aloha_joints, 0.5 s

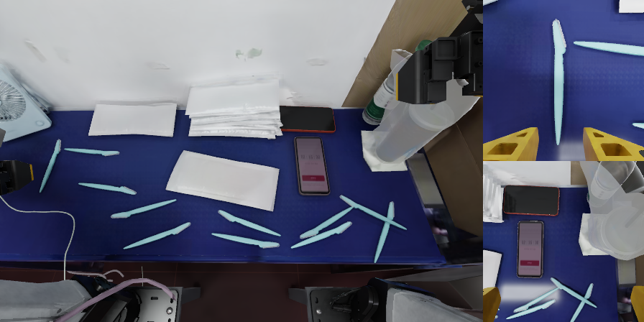R joints -12 78 98 -83 -6 -11, 283 -271 300, 47 1 -88, 2 -100 0, 94. L joints 57 98 63 -37 28 51, 262 492 76, 54 -2 -84, 2 -100 3, 30. Camera 52 -1 541, 45 1 -89, 0 -100 -1
[0.996, 1.704, 1.102, -0.645, 0.488, 0.884, 0.32, -0.202, 1.358, 1.708, -1.444, -0.098, -0.190, 1.00]

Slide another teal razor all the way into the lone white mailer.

[1.000, 1.709, 1.067, -0.585, 0.488, 0.879, 0.33, -0.202, 1.358, 1.708, -1.444, -0.098, -0.190, 1.00]
